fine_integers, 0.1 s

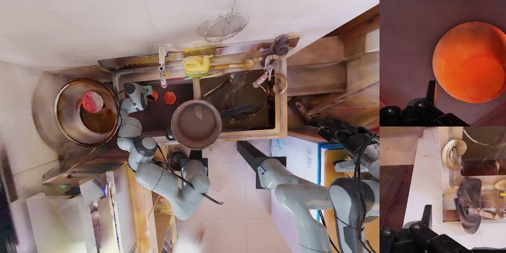R 351 -324 671, 47 1 -88, 1 100 2, 88. L 568 640 80, -3 1 -100, 61 79 0, 87. Camera 436 202 1314, -12 8 -99, -5 -100 -8
35085,-32391,67091,129,26543,216,8758,56827,63953,8046,-9978,-29473,-79,8742

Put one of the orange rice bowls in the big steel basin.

35085,-32392,67096,130,26543,216,8760,57377,64064,5104,-9998,-29651,-139,8746
